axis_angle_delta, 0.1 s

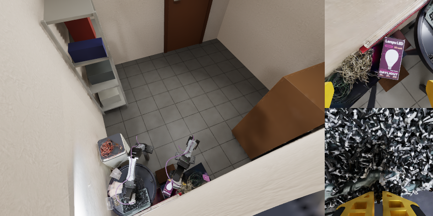R 446 -177 43, 26 9 -96, 33 -94 1, 4. L 281 172 297, 46 0 -89, -1 -100 0, 93. Camera 448 92 1635, -52 -13 -85, -24 97 0

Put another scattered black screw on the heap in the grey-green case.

right position: 1.2 1.7 0.1; rotation: 0.48 -0.56 0.68 5.0; gripper: 0.0
left position: 0.0 0.0 0.0
